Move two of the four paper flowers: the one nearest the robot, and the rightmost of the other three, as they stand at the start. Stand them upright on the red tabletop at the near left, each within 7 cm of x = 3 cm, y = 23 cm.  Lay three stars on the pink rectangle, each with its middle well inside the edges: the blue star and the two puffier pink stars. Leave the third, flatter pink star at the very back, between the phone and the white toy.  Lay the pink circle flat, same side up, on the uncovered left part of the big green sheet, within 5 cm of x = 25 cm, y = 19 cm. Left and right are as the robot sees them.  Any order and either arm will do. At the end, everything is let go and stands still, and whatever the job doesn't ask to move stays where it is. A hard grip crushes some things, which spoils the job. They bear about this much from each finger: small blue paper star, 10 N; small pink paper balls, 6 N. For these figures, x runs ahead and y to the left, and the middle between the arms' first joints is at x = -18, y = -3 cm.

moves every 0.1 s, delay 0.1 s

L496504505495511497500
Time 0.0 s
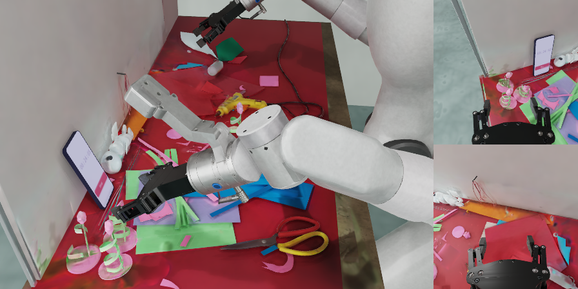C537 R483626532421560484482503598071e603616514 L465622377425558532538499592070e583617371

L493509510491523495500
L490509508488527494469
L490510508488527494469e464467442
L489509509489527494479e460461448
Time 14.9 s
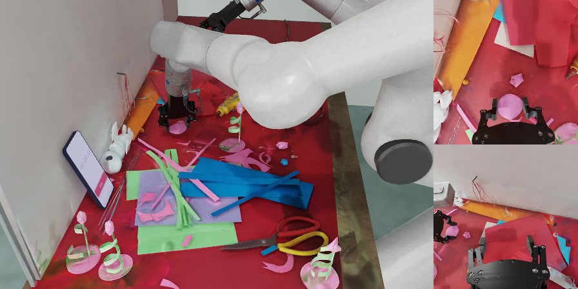C537 R483626532421560484482503598071e603616514 L473662485491594533595499530043e522582400

L496491500
L497496501
L497496501
L497496501
L497496501
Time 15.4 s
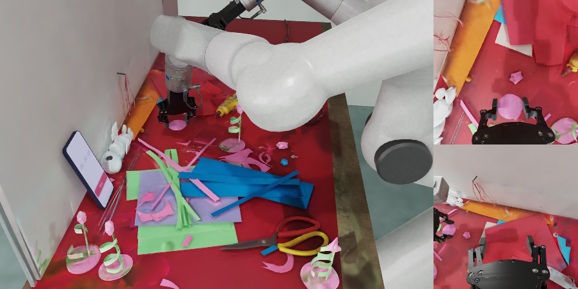C537 R483626532421560484482503598071e603616514 L473659484491594533595499530043e522581398

L497497500
L498498500
hold
hold
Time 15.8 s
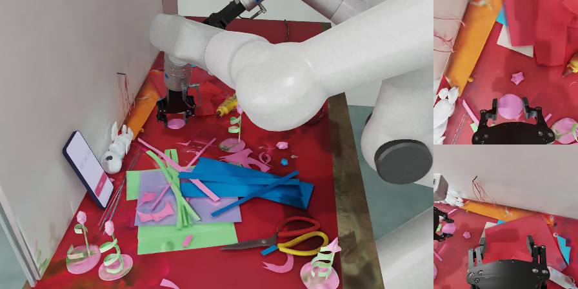C537 R483626532421560484482503598071e603616514 L472659484490594534595500530043e521581397

hold
L501495489500502500500
L501490477500503500500
L500488458499504501500
L501486448499506500500
L500491439499507500500
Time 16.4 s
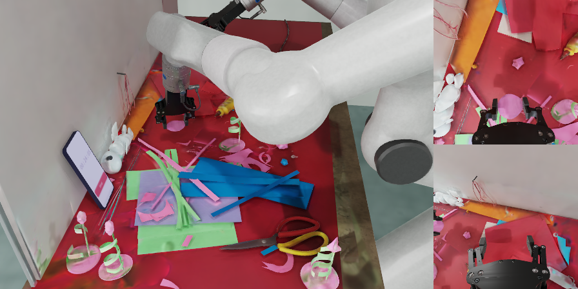C537 R483626532421560484482503598071e603616514 L473654473492594534597499525043e520579385

L498496437500507501500
L500501435499507501500
L499502435499507500500
L499503436499507500500
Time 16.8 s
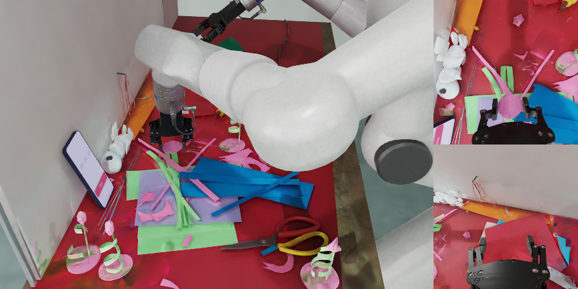C537 R483626532421560484482503598071e603616514 L473652449495593535599500515043e522573363

L499503434499506500500
L500504435499506500500
L499504435499506500500e521494466
L499510438499506500500e520499473
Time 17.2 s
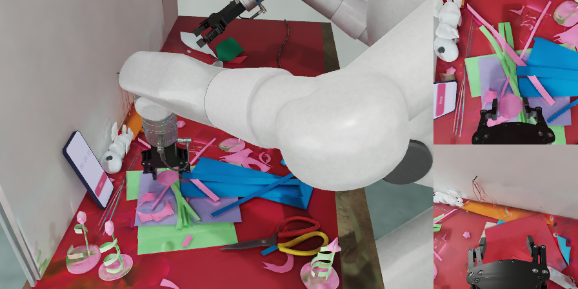C537 R483626532421560484482503598071e603616514 L473653423498593535600500504043e527568348

L499517442500506499500
L500521453499505499500
L500522464499503499500
L503522482
